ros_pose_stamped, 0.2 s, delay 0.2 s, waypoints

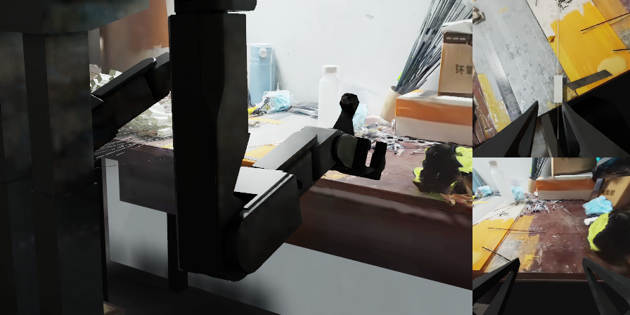R 448 -217 50, 93 2 -37, 2 -100 -1, 99. L 468 133 57, 49 -19 -85, -44 -90 -6, 37. Camera -688 -714 384, 80 54 -26, 56 -83 1
right_pose: {position: {x: 0.4478, y: -0.2168, z: 0.0499}, orientation: {x: -0.827, y: -0.004, z: -0.562, w: 0.010}}
right_gripper: {position: 0.0990}
left_pose: {position: {x: 0.4685, y: 0.1332, z: 0.0566}, orientation: {x: 0.935, y: -0.226, z: 0.270, w: 0.035}}
left_gripper: {position: 0.0375}

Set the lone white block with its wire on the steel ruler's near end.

right_pose: {position: {x: 0.4478, y: -0.2168, z: 0.0497}, orientation: {x: -0.828, y: -0.004, z: -0.561, w: 0.010}}
left_pose: {position: {x: 0.4731, y: 0.1194, z: 0.0466}, orientation: {x: 0.943, y: -0.226, z: 0.236, w: 0.055}}
left_gripper: {position: 0.0393}
